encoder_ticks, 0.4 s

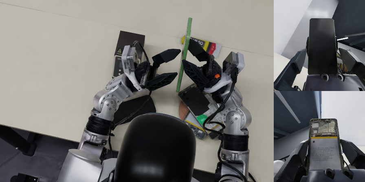R joints -34 -15 1 -2 71 26 47, 313 -15 277, 24 73 64, 91 5 -40, 76. L joints -25 7 2 -8 -58 27 -51, 297 8 244, 29 -72 63, -92 -2 40, 82. Camera -68 12 955, 36 9 -93, 23 -97 0
1662,1880,2057,2029,2853,2345,2583,76,1767,2124,2076,1962,1384,2355,1472,82

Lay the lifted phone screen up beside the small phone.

1662,1880,2057,2029,2853,2345,2583,35,1762,2112,2058,1962,1404,2345,1488,83
